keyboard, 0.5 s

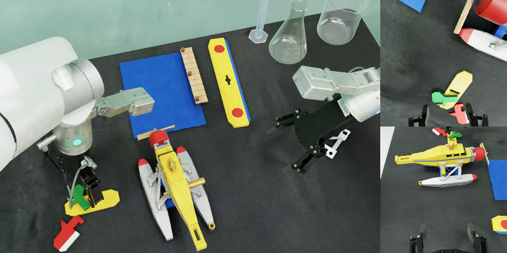R 159 708 393, -70 69 -18, -25 -1 97, 69. L -194 768 352, -11 99 -12, 70 -1 -71, 63. Camera 821, 0 85 53, 100 0 0

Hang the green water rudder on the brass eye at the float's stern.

L> a3 f2 s1 k1 e2 x1
